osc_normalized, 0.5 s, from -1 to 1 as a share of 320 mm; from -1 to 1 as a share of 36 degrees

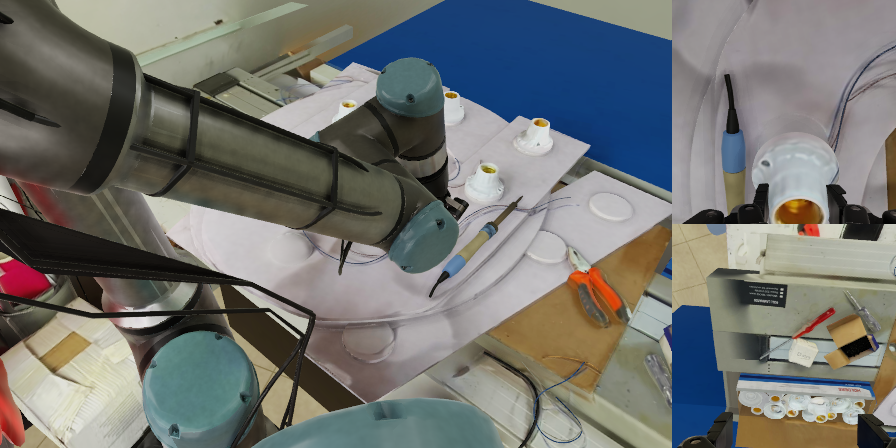R 376 -332 476, 50 -1 -87, -2 100 -3, 88. L 455 279 170, 34 1 -94, -1 100 0, 44. Camera -121 -10 768, 55 46 -70, 64 -77 0

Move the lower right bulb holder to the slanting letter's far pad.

[0.000, 0.000, 0.000, 0.000, 0.000, 0.000, -1.00, 0.017, -0.007, 0.003, 0.000, 0.000, 0.000, 0.44]
